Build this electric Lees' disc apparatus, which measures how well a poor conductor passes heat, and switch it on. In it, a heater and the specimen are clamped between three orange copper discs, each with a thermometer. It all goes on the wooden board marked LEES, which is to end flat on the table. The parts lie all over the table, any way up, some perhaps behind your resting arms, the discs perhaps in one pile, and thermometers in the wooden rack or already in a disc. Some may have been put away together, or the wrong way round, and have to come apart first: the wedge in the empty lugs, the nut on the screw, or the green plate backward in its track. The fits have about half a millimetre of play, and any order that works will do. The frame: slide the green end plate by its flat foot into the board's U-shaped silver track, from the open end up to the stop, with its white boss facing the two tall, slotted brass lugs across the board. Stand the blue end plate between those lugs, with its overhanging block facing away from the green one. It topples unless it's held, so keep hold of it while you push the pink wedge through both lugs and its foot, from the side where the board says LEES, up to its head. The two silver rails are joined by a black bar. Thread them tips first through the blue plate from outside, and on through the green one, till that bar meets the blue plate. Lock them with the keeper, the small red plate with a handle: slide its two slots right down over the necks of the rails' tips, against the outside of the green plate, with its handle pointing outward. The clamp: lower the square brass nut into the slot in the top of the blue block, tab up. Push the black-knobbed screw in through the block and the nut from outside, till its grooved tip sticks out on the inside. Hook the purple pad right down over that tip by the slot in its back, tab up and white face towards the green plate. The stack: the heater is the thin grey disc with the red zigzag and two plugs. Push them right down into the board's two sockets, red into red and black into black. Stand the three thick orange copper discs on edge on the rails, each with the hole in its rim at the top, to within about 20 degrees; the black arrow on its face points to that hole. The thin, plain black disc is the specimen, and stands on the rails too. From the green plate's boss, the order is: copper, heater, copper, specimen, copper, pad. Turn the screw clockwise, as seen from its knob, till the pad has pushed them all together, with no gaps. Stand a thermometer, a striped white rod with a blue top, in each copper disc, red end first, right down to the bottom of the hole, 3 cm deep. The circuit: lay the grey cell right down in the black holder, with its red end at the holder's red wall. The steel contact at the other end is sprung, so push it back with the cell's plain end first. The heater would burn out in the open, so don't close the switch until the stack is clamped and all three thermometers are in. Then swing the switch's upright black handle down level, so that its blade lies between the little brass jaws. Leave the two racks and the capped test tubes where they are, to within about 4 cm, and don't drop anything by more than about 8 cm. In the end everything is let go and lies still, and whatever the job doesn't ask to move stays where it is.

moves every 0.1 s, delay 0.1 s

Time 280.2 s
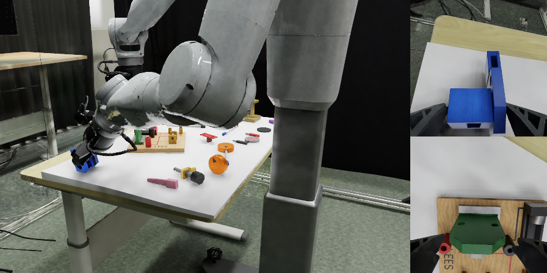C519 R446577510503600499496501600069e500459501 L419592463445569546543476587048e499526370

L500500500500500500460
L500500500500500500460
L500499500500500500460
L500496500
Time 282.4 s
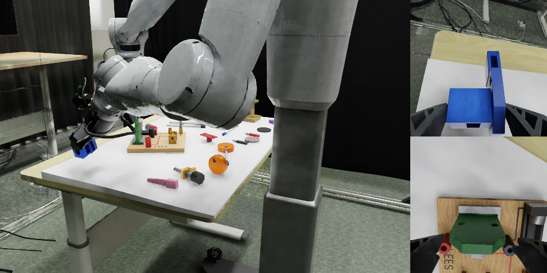C519 R446577510503600499496501600069e500459501 L418581463444569547540473588048e499525368

L490488503509490497490e496499501
L488486503511487496490e495498501
L486485502514484494490e494498502
L487486500515482492490e494498502
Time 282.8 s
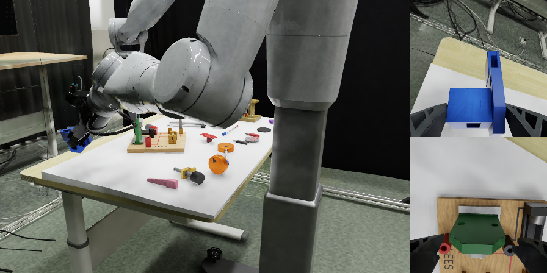C519 R446577510503600499496501600069e500459501 L415577464441566547522457588048e498525368

L488488497515480489490e494498502
L489490495515478487490e493497502
L492494494515477485490e492497502
L498498493514477482490e493497502
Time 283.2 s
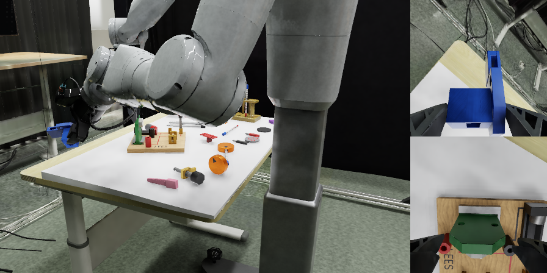C519 R446577510503600499496501600069e500459501 L411574462440568542484438577048e495524369

L505502493513478480490e493497502
L510504495512478478490e493497502
L515505496510479477490e492497502
L520504499509481476490e493497502
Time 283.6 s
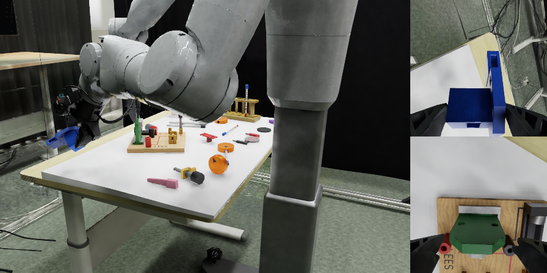C519 R446577510503600499496501600069e500459501 L416577459452580537441440553048e493523369

L525504502509483476490e494497502
L527502504508485477490e494497501
L527500504506488479490e495497501
L525498505504491482490e495498502
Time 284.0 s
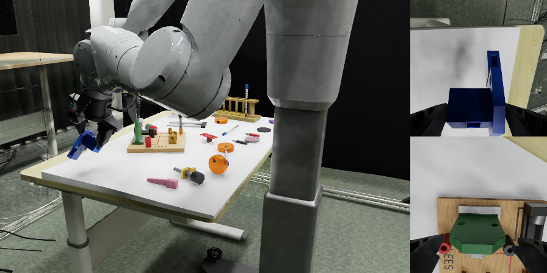C519 R446577510503600499496501600069e500459501 L428578460473589538414461531048e491522370

L521497505503493485490e496498502
L516497505503495489490e497498501
L509497503502497494490e498499500
L502499501e499499500
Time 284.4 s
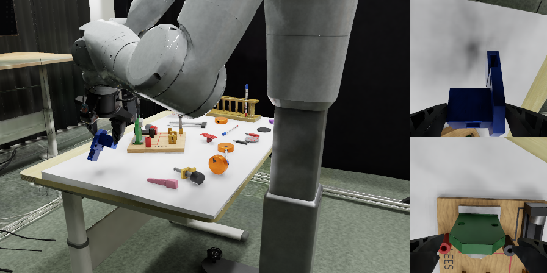C519 R446577510503600499496501600069e500459501 L435577462486591540406475523048e489521370

hold
hold
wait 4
R500480500
R500460500
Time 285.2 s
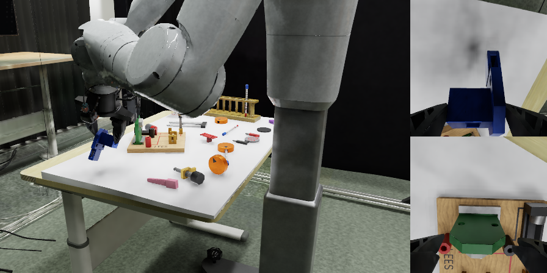C519 R447576509503600499496501600069e501457501 L435577462486591540406475523048e489521370

R497468503
R497487503
hold
hold
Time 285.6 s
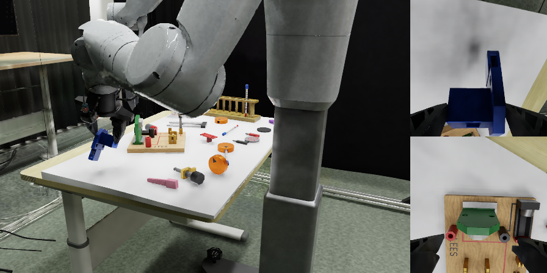C519 R446567510502600499496501600069e501451502 L435577462486591540406475523048e489521370

hold
R500501501500499501500e500500501
R495504501500497503500e501502503
R489508502500495506500e501505505
R483511501499492509500e502508507
R480513500499490512500e503510509
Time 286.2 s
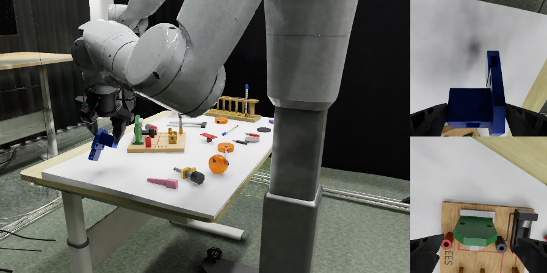C519 R440570511491600499486499599069e502453504 L435577462486591540406475523048e489521370

R476514497498487514500e503512511
R476514493497484515500e504514512
R475513488495483517500e505516513
R476510483494481518500e506517514
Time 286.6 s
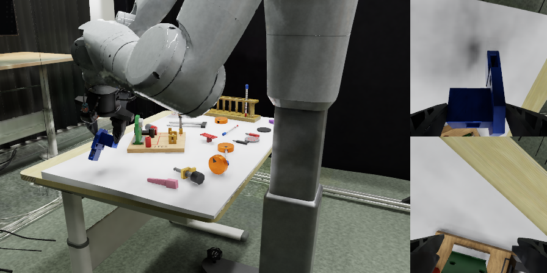C519 R430575508472596492466498594069e503457508 L435577462486591540406475523048e489521370

R480508478494479518500e507518514
R485505473493477518500e508518514
R491502470492476517500e509519514
R499500468492476517500e510518513
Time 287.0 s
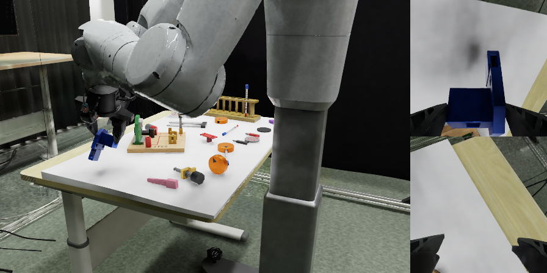C519 R423576497454584470436492577069e506464513 L435577462486591540406475523048e489521370

R506498468492476516500e510517513
R515498467492475514500e510517512
R519496469492476512500e510516511
R523496474492478511500e510515510
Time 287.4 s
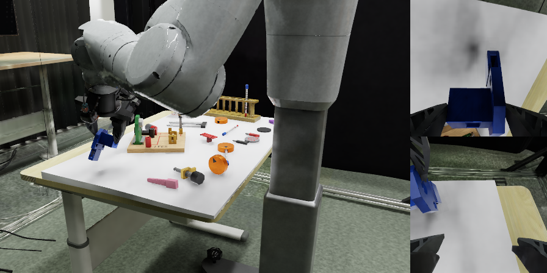C519 R428574483453569444415483550069e510470518 L435577462486591540406475523048e489521370

R524496479493481510500e510513509
R525498483495483507500e509511508
R522497486495486505500e507508506
R517498491496490504500e505506504
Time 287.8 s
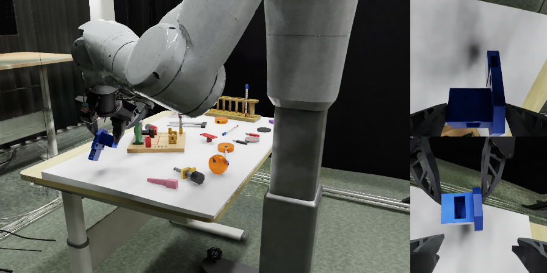C519 R438572475464557427407475527069e514474521 L435577462486591540406475523048e489521370

R510500497498495503500e503503503
R504500499e502501502
hold
hold
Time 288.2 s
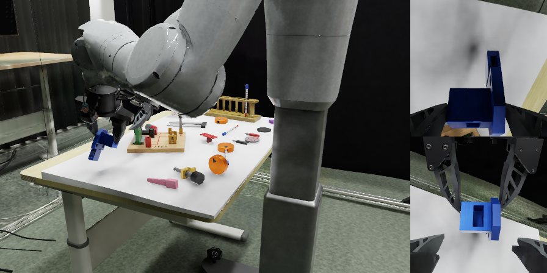C519 R440572474465556425407474525069e514476521 L435577462486591540406475523048e489521370

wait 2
R498503497500500500491
R496505494500500499491
R496506493500500499494
R496506493
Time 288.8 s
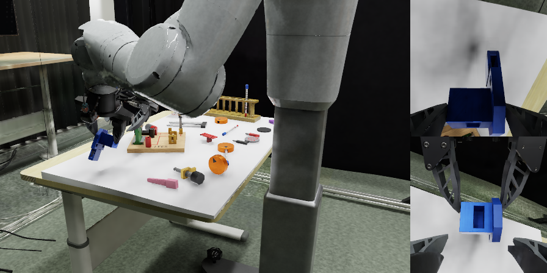C519 R439574473465556425406475525061e514477520 L435577462486591540406475523048e489521370

R497504496
R497503496
R497504496
R497504494
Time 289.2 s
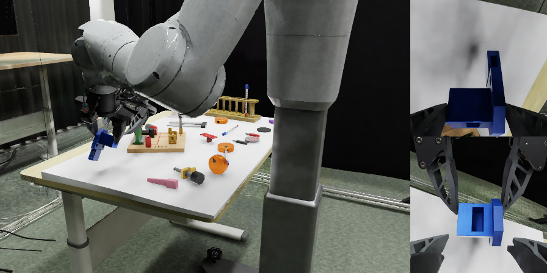C519 R438575471465556425406475525061e513479518 L435577462486591540406475523048e489521370

R498504495
R498503496
R498502498
R498501498
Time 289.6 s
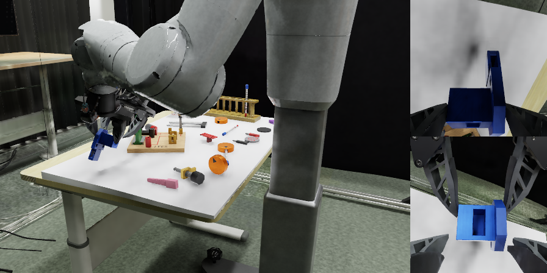C519 R437577469465556425406475525061e512480517 L435577462486591540406475523048e489521370

R498502497
R498502496
R498502497
R497502497e502507499
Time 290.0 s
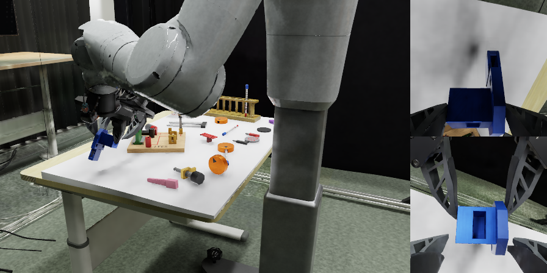C519 R437578468465556425406475524061e512482516 L435577462486591540406475523048e489521370

R498502498e502506500
R498501498
R498502499
R498502498
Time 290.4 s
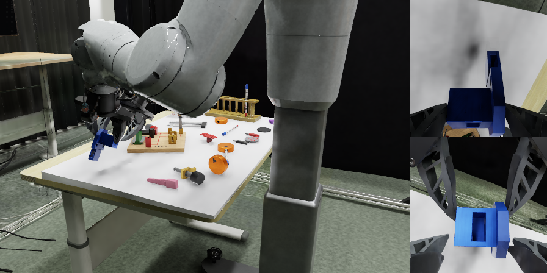C519 R436578467465556425406475525061e512483516 L435577462486591540406475523048e489521370

R499501498
R499501498
R498502497
R498502497
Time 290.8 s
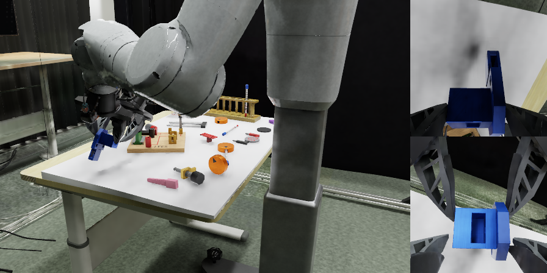C519 R436579466465556425406475525061e512484515 L435577462486591540406475523048e489521370

hold
hold
R499499500500500500460
R500499500500500500460
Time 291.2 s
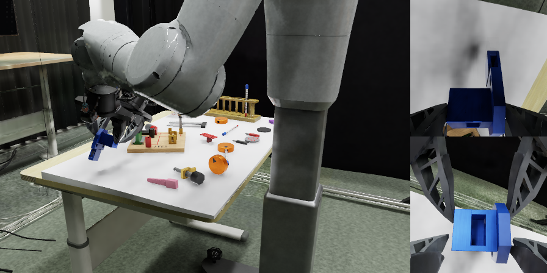C519 R436579466465556425406475525048e512484515 L435577462486591540406475523048e489521370

R500500500500499500460
R500500500500499500460
R500500500500500500460
hold
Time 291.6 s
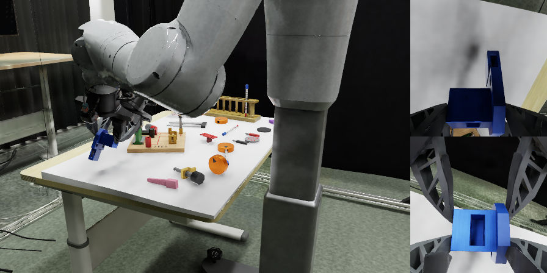C519 R436579466465556425406475524048e512484514 L435577462486591540406475523048e489521370

hold
hold
hold
L500500499500500500514
L500500500500500500512
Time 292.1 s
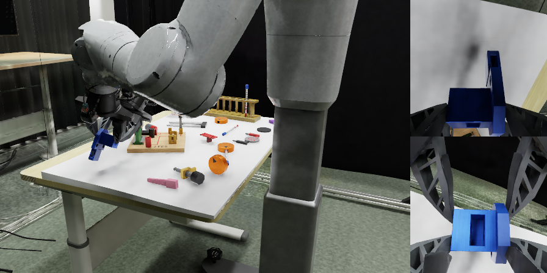C519 R436579466465556425406475525048e512484514 L435577462486591540406475523048e489521370

L500500500500500500510
hold
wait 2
L501495497
L502490495
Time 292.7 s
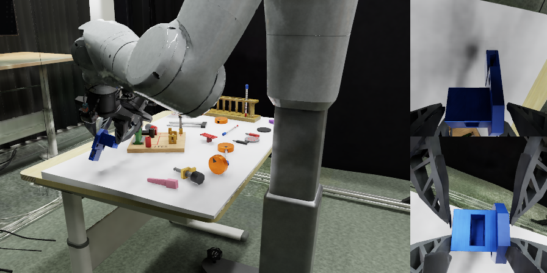C519 R436579466465556425406475524048e512484514 L435577462486591540406475523058e489521370

L502484493
L504482491
L504478490
L504477490
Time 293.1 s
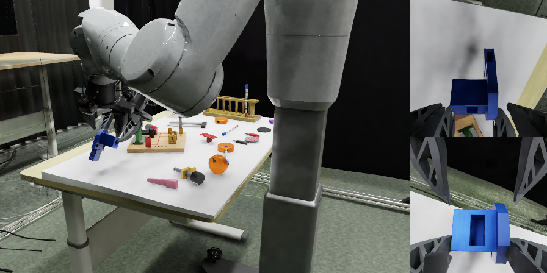C519 R436579466465556425406475524048e512484514 L436570458486591540406475523058e488519367

L502485494
L500495498
hold
hold
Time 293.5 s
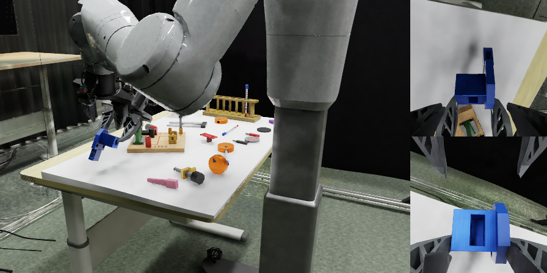C519 R436579466466556425406475524048e513482516 L437566457486591540406475523058e488518364

hold
R502499506501499499490e501498503
R510496520504498497490e504489512
R520491540508497495490e510477525
R532483557510495492490e517466535
R542474567511495490490e526457540
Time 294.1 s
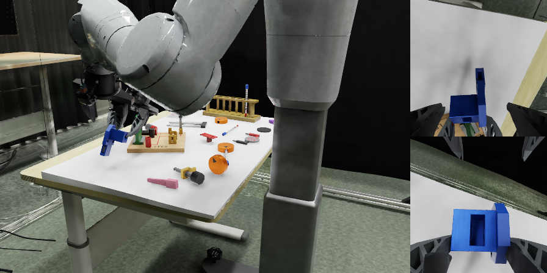C519 R447575483476568430403482516048e519473525 L437566457486591540406475523058e488518364

R550464570512495490490e536451543
R558456565511495491490e547449542
R562450555510496491490e556452537
R564448543508496492490e562458530
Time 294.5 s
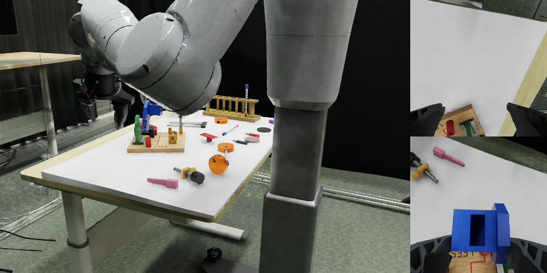C519 R468562506491580441400494508048e533459538 L437566457486591540406475523058e488518364

R559449529506495495490e565467523
R553454518505495497490e564477516
R545460508504496499490e559486510
R536468502503496500490e550493506
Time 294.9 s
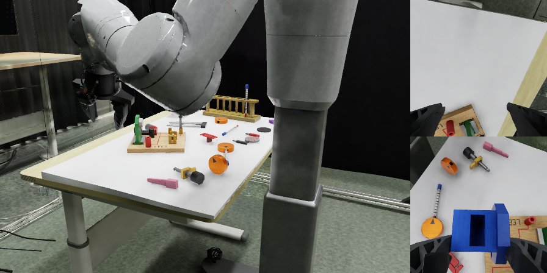C519 R492543516501585448400501500048e558448546 L437566457486591540406475523058e488518364

R526477498502497501490e537498503
R515486497e523500501
R507494498e510501500
R502498499
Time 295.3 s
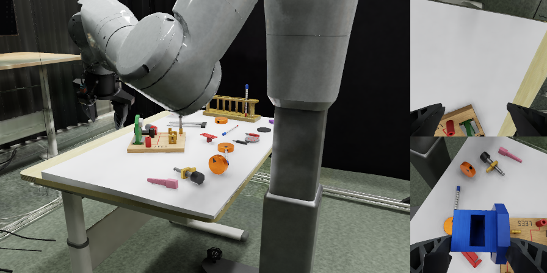C519 R498538515500586449400499498048e567447547 L437566457486591540406475523058e488518364

hold
hold
hold
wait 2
R499515501e491502500
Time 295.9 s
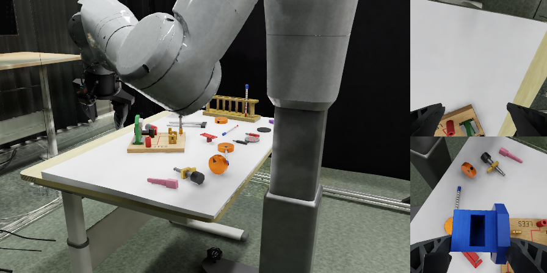C519 R498538515501586449400500498048e566448547 L437566457486591540406475523058e488518364

R497549503501500500490e475510501
R502577501e463520500
R510569496499499497490e468522499
R511536496499499497490e484513499
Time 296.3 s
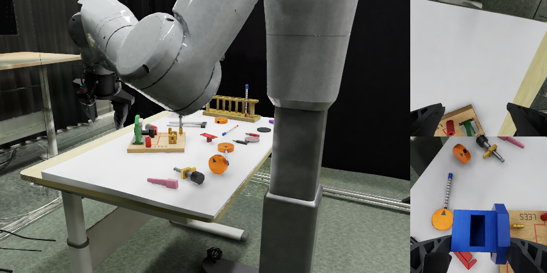C519 R497560515500586449400499498048e559451547 L437566457486591540406475523058e488518364

R504511499
hold
hold
hold
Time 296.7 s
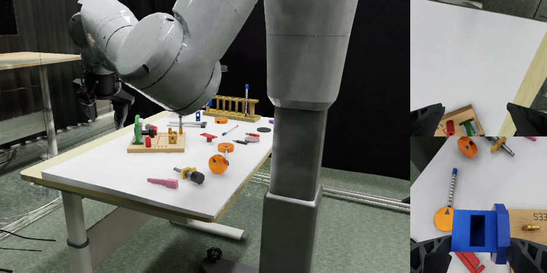C519 R498563515501586449400500497048e556454547 L437566457486591540406475523058e488518364

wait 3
L501501499499501501500e501500500
L503505497498504503500e503502498
L506511495496508506500e507503496
L511517493494513509500e511505494
L516521492492517512500e515506492
